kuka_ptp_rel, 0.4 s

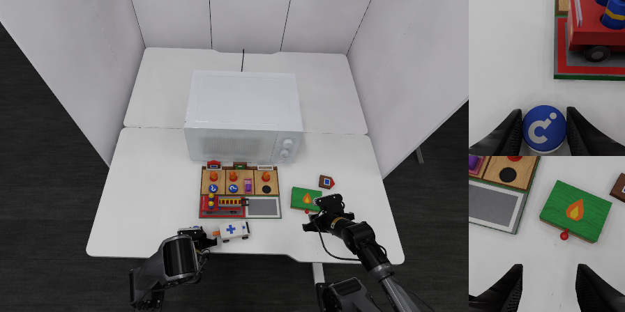R joints 17 50 -36 -3 46 3, 224 -246 194, 52 15 -84, 27 -96 0, 43. L joints -77 115 -14 -76 -54 -6, 214 177 20, 80 7 -60, 8 -100 0, 35. Camera -93 47 1073, 52 -1 -85, 2 -100 2

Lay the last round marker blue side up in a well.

R: GRIP(44.0)
L: PTP_REL {A1 0.22, A2 -6.62, A3 1.92, A4 -0.01, A5 0.31, A6 0.77}
L: GRIP(23.3)
